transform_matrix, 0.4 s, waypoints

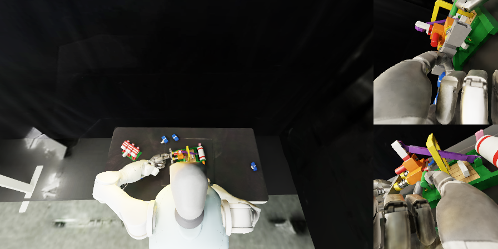R 409 11 71, 97 18 18, 13 -96 25, 11, tips -33 -86 198, -30 -101 197, -18 -76 102, 2 -77 94, 20 -85 82. L 455 120 73, 15 -99 1, 45 6 -89, 0, tips -38 96 187, -39 101 188, -20 77 100, 0 79 94, 18 86 83. Camera -91 25 1366, 54 -2 -84, -2 -100 1
right matrix: -0.218 0.132 0.967 0.409 0.222 -0.958 0.181 0.011 0.950 0.254 0.180 0.071; gripper: 0.011; thumb: -0.033 -0.086 0.198; index: -0.030 -0.101 0.197; middle: -0.018 -0.076 0.102; ring: 0.002 -0.077 0.094; little: 0.020 -0.085 0.082
left matrix: -0.882 0.446 0.152 0.455 -0.140 0.061 -0.988 0.120 -0.450 -0.893 0.009 0.073; gripper: 0.000; thumb: -0.038 0.096 0.187; index: -0.039 0.101 0.188; middle: -0.020 0.077 0.100; ring: 0.000 0.079 0.094; little: 0.018 0.086 0.083

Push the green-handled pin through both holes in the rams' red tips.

right matrix: -0.218 0.132 0.967 0.413 0.222 -0.958 0.181 0.012 0.950 0.254 0.180 0.071; gripper: 0.000; ring: 0.002 -0.078 0.094
left matrix: -0.882 0.446 0.152 0.455 -0.141 0.059 -0.988 0.121 -0.450 -0.893 0.011 0.073; middle: -0.021 0.077 0.100
